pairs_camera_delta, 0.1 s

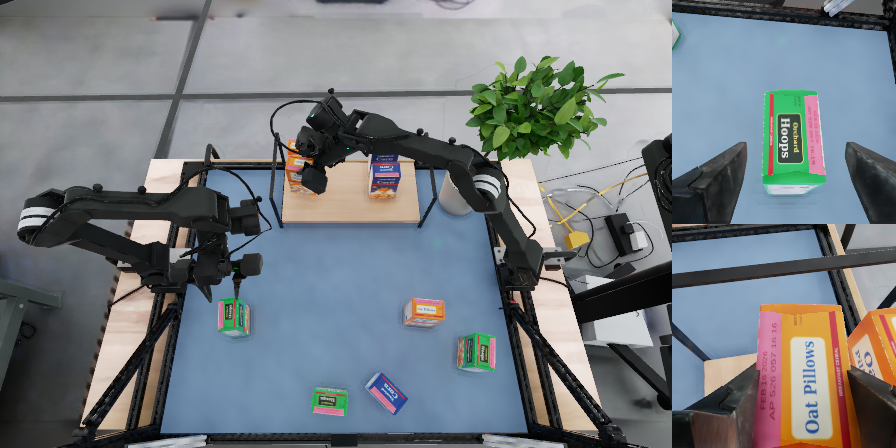R -87 -150 879, -69 20 70, 16 -90 40, 38. L -252 161 761, 5 93 35, -100 8 -6, 53. Camera 920, 0 -41 -91

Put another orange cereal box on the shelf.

R: position x=+0 y=-2 z=-2 rotation rx=+0.3 ry=-0.1 rz=+0.0 grip=-6 | L: position x=+1 y=-2 z=+0 rotation rx=+0.1 ry=+0.2 rz=+0.0 grip=-1
